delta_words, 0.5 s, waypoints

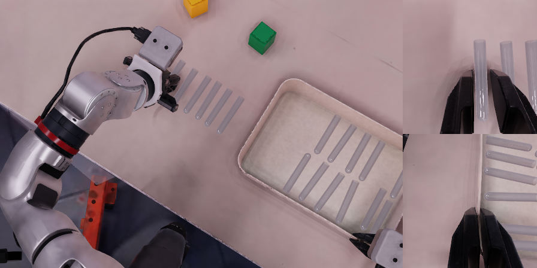R 233 879 70, -64 65 42, 45 -13 88, 4. L -50 910 339, 39 80 45, 83 -10 -55, 16. Camera 922, 0 97 26, 100 0 0

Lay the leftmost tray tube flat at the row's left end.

R right 0 tipaway 0 close 4 L left 2 up 35 near 1 tipnear 1 ccw 1 tipleft 1 close 1
